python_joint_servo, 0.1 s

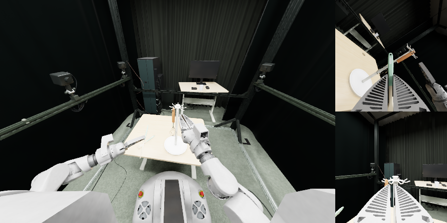R joints -108 -24 -21 -141 3 -2 -16, 328 -59 406, 96 27 11, 27 -96 0, 9. L joints 93 22 -28 -106 -55 57 -56, 286 182 272, 58 -81 -5, -42 -35 84, 11. Base. Camera -120 24 732, 84 0 -54, 0 -100 -1
right.servo_j([-1.878, -0.423, -0.362, -2.468, 0.057, -0.034, -0.278])
right.gripper.move(0.009)
left.servo_j([1.632, 0.391, -0.484, -1.855, -0.956, 0.988, -0.984])
left.gripper.move(0.011)
base.move(0.000, 0.000, 0.000)

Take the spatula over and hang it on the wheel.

right.servo_j([-1.949, -0.470, -0.276, -2.506, 0.210, -0.018, -0.192])
right.gripper.move(0.015)
left.gripper.move(0.000)
